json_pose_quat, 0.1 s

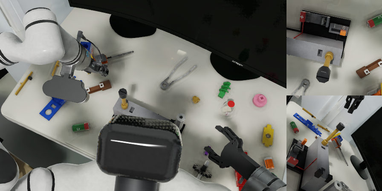R 217 -182 192, 66 63 -41, 68 -28 68, 62. L 359 164 240, 31 -9 -95, 13 99 -5, 38. Camera -44 -20 981, 42 5 -91, 13 -99 0
{"right": {"position": [0.217, -0.182, 0.192], "rotation": [0.023, 0.584, 0.602, 0.544], "gripper": 0.062}, "left": {"position": [0.359, 0.164, 0.240], "rotation": [0.161, 0.060, 0.984, -0.036], "gripper": 0.038}}

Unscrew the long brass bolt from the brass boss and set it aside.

{"right": {"position": [0.216, -0.181, 0.191], "rotation": [0.022, 0.585, 0.601, 0.544]}, "left": {"position": [0.350, 0.139, 0.241], "rotation": [0.110, 0.220, 0.969, -0.009], "gripper": 0.037}}
